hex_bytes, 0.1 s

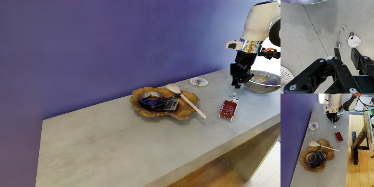R 460 363 636, 0 100 1, 5 1 -100, 25. Camera 436, -1 54 84, 100 2 0

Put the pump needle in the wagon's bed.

800800800800800800B8E
